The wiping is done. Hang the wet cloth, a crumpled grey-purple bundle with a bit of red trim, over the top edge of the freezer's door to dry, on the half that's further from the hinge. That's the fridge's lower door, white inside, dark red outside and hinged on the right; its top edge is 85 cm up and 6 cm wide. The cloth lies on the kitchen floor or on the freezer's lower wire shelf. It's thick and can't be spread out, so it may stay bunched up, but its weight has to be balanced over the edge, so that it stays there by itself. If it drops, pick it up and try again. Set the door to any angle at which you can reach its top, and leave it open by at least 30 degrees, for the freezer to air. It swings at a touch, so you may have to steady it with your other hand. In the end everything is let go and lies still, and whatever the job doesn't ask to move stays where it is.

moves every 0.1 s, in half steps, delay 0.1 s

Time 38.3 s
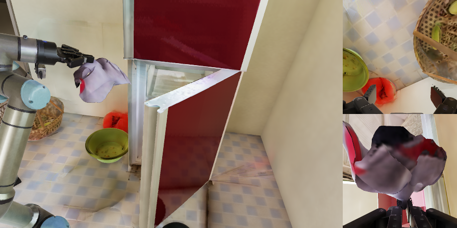C537 R445598449582527550450493586009 L329728558526590535420499560087

R593422460511526485491
R591420452508526482491
R584420444505526479491
R577422439503524479491
R566426439500524479491
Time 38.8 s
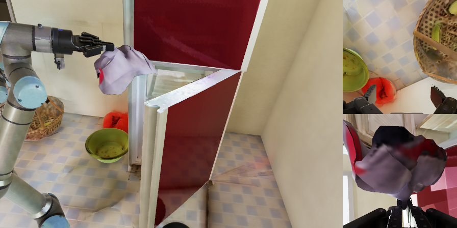C537 R465580438593512534467492594009 L329728558526590535420499560087

R559428440498522480491
R547438445497520481491
R540446449495518483491
R528456459495514486491
R520466469496510490491
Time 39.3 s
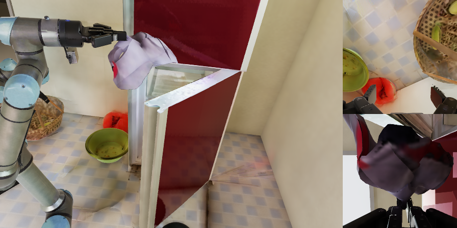C537 R478565425599497517483499599009 L329728558526590535420499560087

R511480482498506494491
R505492490
hold
hold
hold
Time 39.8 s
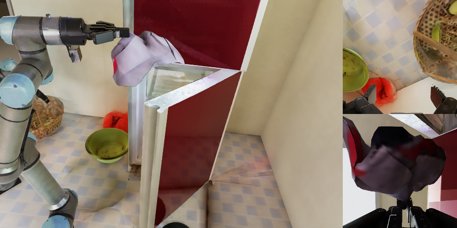C537 R479562422599495514486500599009 L329728558526590535420499560087

hold
hold
hold
hold
hold
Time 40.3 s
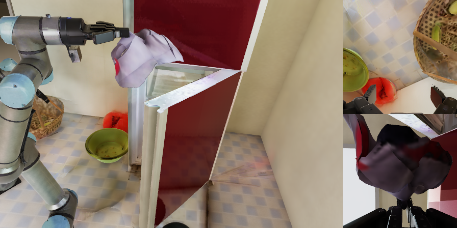C537 R479562422599495514486500599009 L329728558526590535420499560087

R504498504
R516496512501496499491
R535494525503490497491
R555494532504484496491
R570494540504480496491
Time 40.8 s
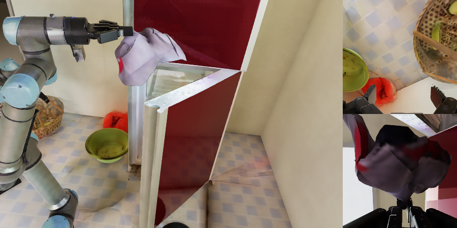C537 R483562425598494518482499598009 L329728558526590535420499560087

R581496537503478495491
R584496535502476496491
R584500525502474496491
R581504516500472497491
R575510506500472497491
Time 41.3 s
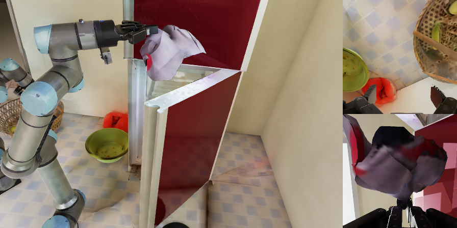C537 R501561433593490536464498593009 L329728558526590535420499560087

R567516497497474500491
R557518489497476500491
R546520483496478501491
R534518481499482501491
R524516482499486501491
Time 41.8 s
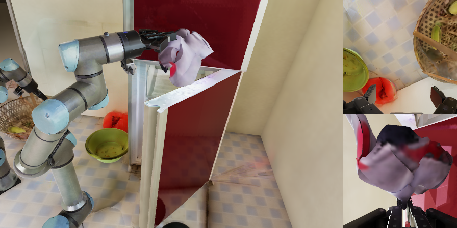C537 R514564431584490554446500584009 L329728558526590535420499560087

R513510488499492501491
R507506493
hold
hold
hold
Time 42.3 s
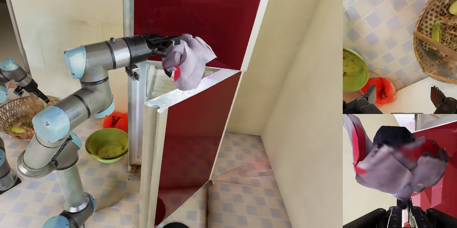C537 R516566429581492558442500581009 L329728558526590535420499560087

hold
hold
hold
hold
hold
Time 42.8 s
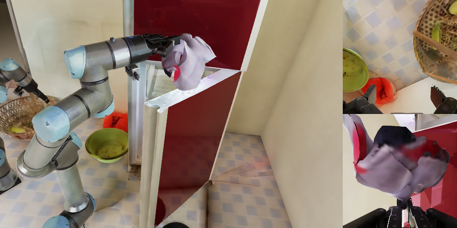C537 R516566429581491558442500581009 L329728558526590535420499560087

hold
hold
hold
hold
hold
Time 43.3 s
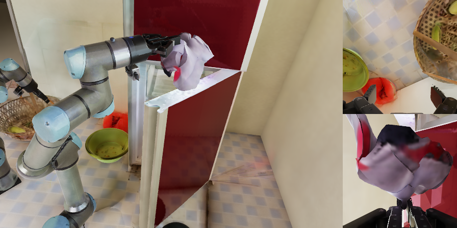C537 R516566429581491558442500581009 L329728558526590535420499560087

hold
hold
hold
hold
hold
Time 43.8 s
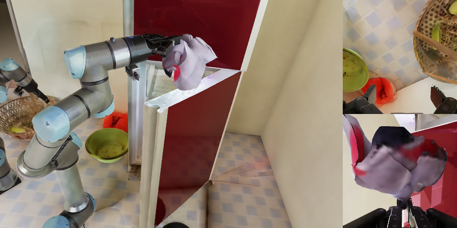C537 R516566429581492558442500581009 L329728558526590535420499560087

hold
hold
hold
hold
hold
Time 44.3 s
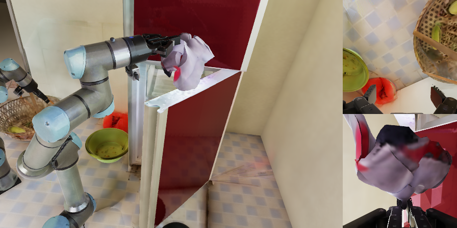C537 R516566429581492558442500581009 L329728558526590535420499560087

hold
hold
hold
hold
hold
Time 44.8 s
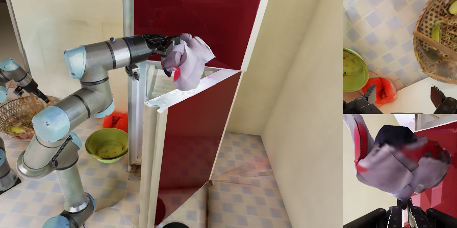C537 R516566429581492558442500581009 L329728558526590535420499560087

hold
hold
hold
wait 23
R500512500497500505491
R499524501492500509491
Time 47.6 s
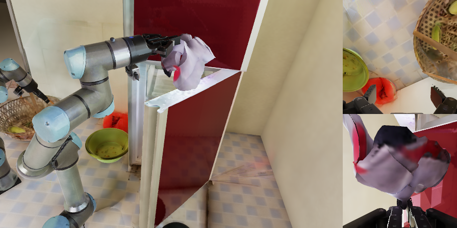C537 R516567429581492558442500581009 L329728558526590535420499560087

R497534503491500514491
R496534504489500512491
R496528504491500511491
R496528504491500511491
R496528504492500512491
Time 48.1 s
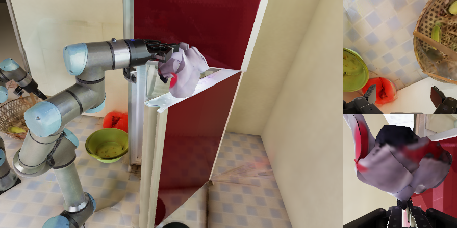C537 R516573430581504558442500581009 L329728558526590535420499560087

R494532505491500514491
R494530505489500512491
R494526502491500511491
R496522501492500509491
R499522501492500509491
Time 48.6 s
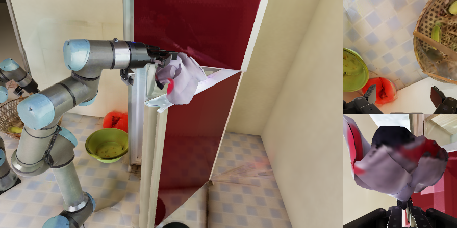C537 R515580430580517557442500581009 L329728558526590535420499560087

R500522500494500508491
R500520500494498508491
R501518499495500507491
R500514500494500505491
R501514499497500505491
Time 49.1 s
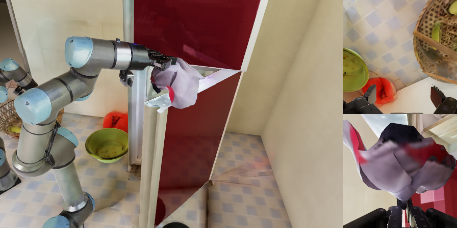C537 R515585430579524556442500581009 L329728558526590535420499560087

R500510500
R501510499498500504491
R501510499
R501510499496500504491
R501510499
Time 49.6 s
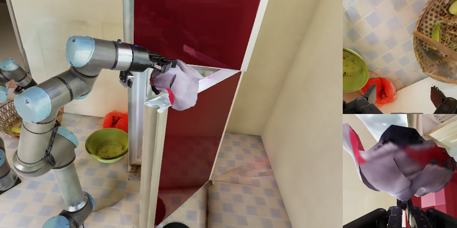C537 R516587430578527556442500581009 L329728558526590535420499560087

R500508500497500503491
R501508499498500504491
R501506499
R501506499
R501506499499500501491
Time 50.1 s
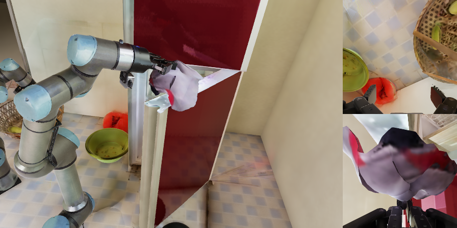C537 R516589429577530556442500581009 L329728558526590535420499560087

R500506500
R500506500497500503491
R501508499
R500504500
R501506499499500501491
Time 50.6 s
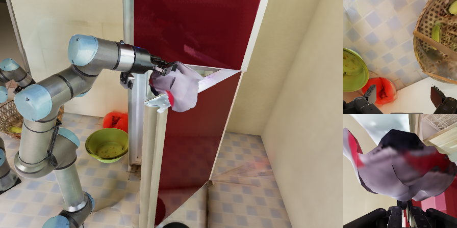C537 R516590429577532555442500581009 L329728558526590535420499560087

R500506500
R501506499498500504491
R501506499
hold
hold
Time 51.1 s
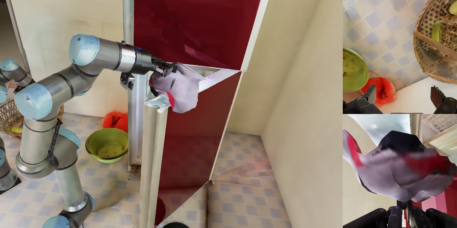C537 R516591429576534555442500581009 L329728558526590535420499560087

hold
hold
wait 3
R500502500
R501504499
R501506499
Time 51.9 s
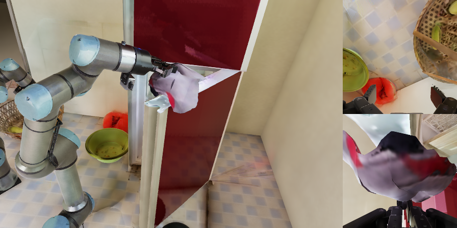C537 R516591429576534555442500581009 L329728558526590535420499560087

R501506499
R500506500
R500506500
R501506499
R501504499
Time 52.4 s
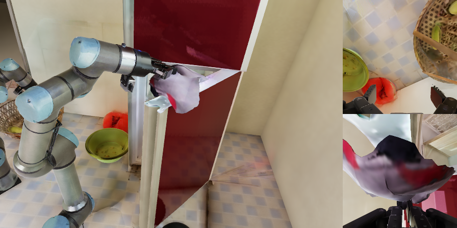C537 R516593429576534555442500581009 L329728558526590535420499560087

R501504499
R501506499
R501506499
R503506497
R503504497
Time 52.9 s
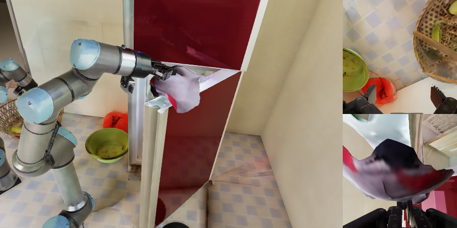C537 R516593429576534555441500581009 L329728558526590535420499560087

R503504497
R501504499
R501504499
R501502499
R503502497
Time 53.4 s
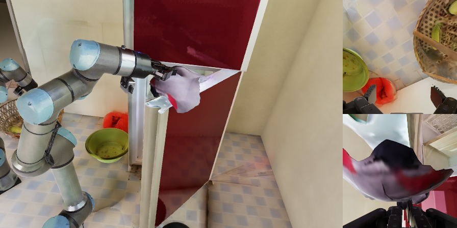C537 R516594429576534555441500581009 L329728558526590535420499560087

R503502497
R503502497
R503502497
R503502497
R503502497
R504502499
R504502499
R503502497
hold
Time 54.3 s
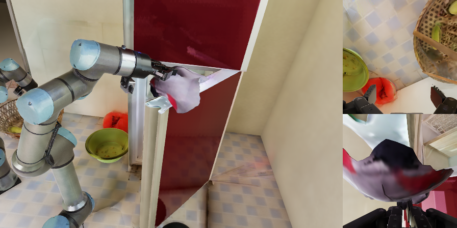C537 R517594429576534555441500581009 L329728558526590535420499560087

hold
hold
hold
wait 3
R501502499500500500521
R501502499500500500521
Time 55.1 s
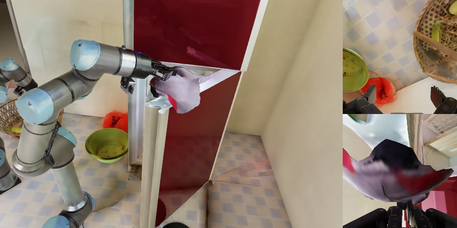C537 R517594428576534555441500581009 L329728558526590535420499560087

R501502499500500500521
R500500500500500500511
hold
hold
hold
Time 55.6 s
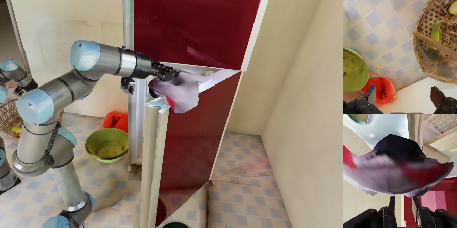C537 R517594428576534555441500581030 L329728558526590535420499560087

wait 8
R495490488501504499500
R479464465508516491500
R457436442512528481500
R441424440514536477500
R443436451511532477500
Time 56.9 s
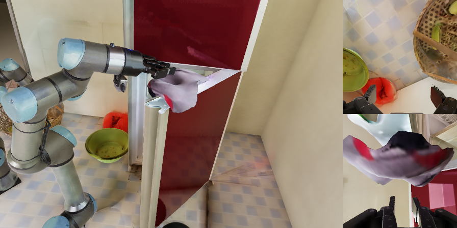C537 R512587421584525547451500587030 L329728558526590535420499560087

R460460474508522485500
R481484488503510492500
R494496500
hold
hold
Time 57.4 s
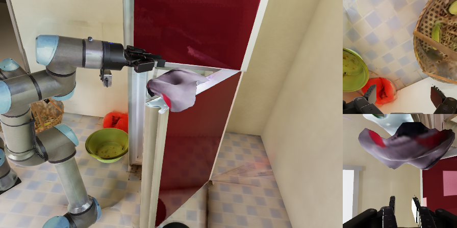C537 R505580417592515537463500593030 L329728558526590535420499560087

hold
hold
hold
hold
hold
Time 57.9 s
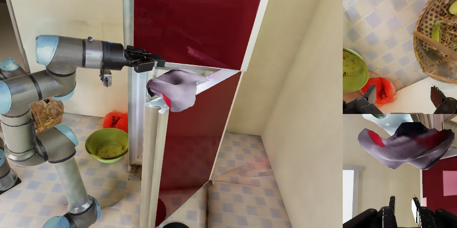C537 R505580417592515537463500593030 L329728558526590535420499560087

hold
hold
hold
hold
hold
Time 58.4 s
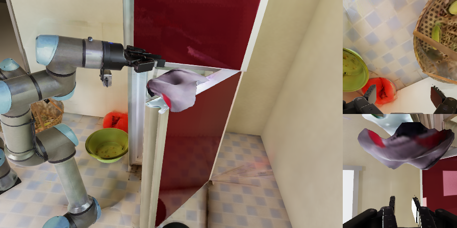C537 R505580417592515537463500593030 L329728558526590535420499560087

hold
hold
hold
hold
hold
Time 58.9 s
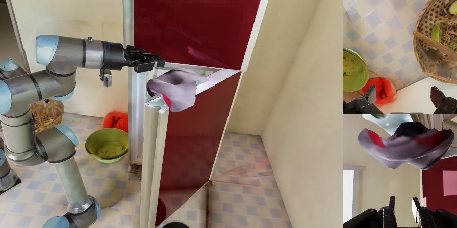C537 R505580417592515537463500593030 L329728558526590535420499560087

done
